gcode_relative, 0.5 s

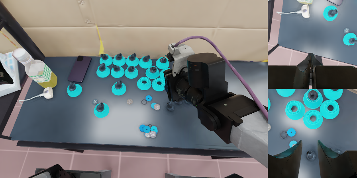R 317 -95 120, 72 31 -62, 41 -91 1, 28. L 251 346 257, 46 13 -88, 27 -96 0, 0. Camera 71 8 578, 45 4 -89, 4 -100 -2

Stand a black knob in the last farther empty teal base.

T1 G91 G1 X-18.5 Y-7.8 Z-20.7 A-1.5 B3.4 C0.7 S27.6
